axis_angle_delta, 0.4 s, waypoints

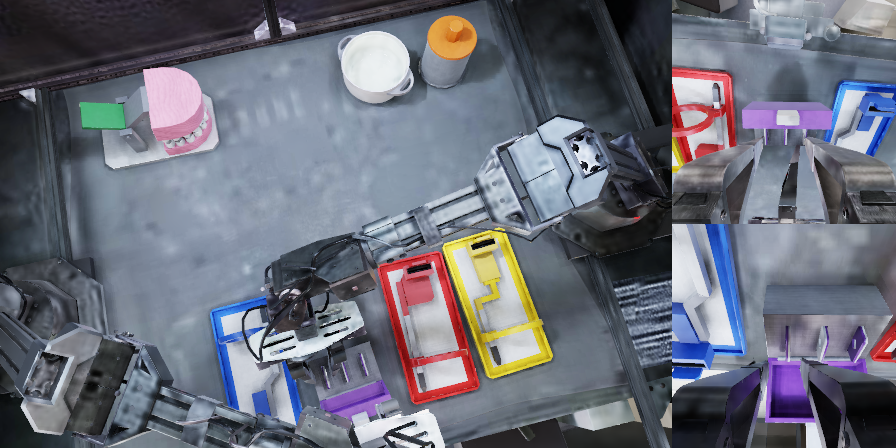R -170 49 77, -50 -3 -87, 9 -100 -1, 22. L -240 6 142, 17 2 -99, -10 99 0, 35. Camera -159 20 887, 24 -5 -97, -23 -97 -1

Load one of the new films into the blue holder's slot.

right position: -0.8 -0.4 -2.2; rotation: -0.91 0.42 -0.03 1.0
left position: 0.0 0.0 0.1; rotation: -0.55 -0.75 -0.37 0.5; gripper: 3.6
